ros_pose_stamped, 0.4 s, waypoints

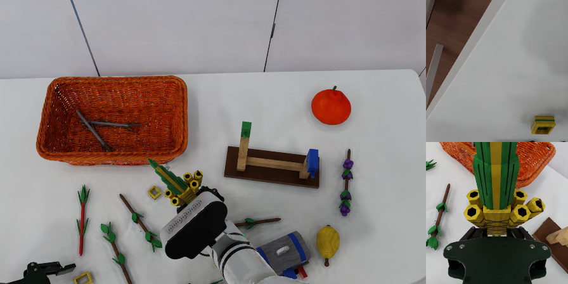R 388 31 80, 71 36 -60, 60 -76 25, 24. L 252 239 44, 38 -69 -62, 87 49 -1, 34. Camera 110 -6 764, 50 -1 -87, -2 -100 0
right_pose: {position: {x: 0.3885, y: 0.0313, z: 0.0796}, orientation: {x: -0.827, y: -0.342, z: -0.445, w: 0.036}}
right_gripper: {position: 0.0239}
left_pose: {position: {x: 0.2520, y: 0.2385, z: 0.0442}, orientation: {x: 0.453, y: 0.777, z: -0.224, w: 0.376}}
left_gripper: {position: 0.0343}

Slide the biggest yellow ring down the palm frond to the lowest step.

right_pose: {position: {x: 0.3885, y: 0.0312, z: 0.0796}, orientation: {x: -0.826, y: -0.343, z: -0.445, w: 0.036}}
right_gripper: {position: 0.0000}
left_pose: {position: {x: 0.2565, y: 0.2317, z: 0.0226}, orientation: {x: 0.454, y: 0.776, z: -0.218, w: 0.379}}
left_gripper: {position: 0.0348}
